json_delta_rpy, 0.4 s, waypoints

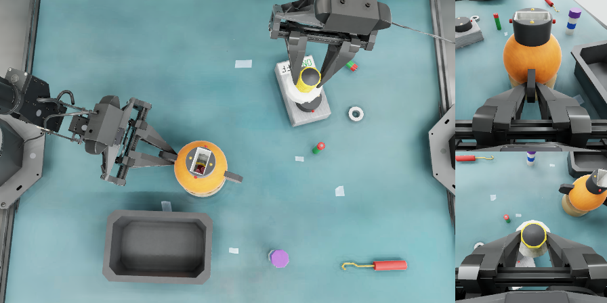R 90 -104 197, -68 11 -73, 8 99 7, 31. L -14 130 71, -25 -88 -40, -96 28 -2, 10. Camera -151 35 781, 20 -2 -98, 0 -100 2

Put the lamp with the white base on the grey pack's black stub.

{"right": {"position": {"x": 17.9, "y": -27.9, "z": -64.9}, "rotation": {"roll": -3.2, "pitch": 1.6, "yaw": 6.7}, "grip": 0.00}, "left": {"position": {"x": -0.1, "y": 0.0, "z": 0.1}, "grip": 0.00}}
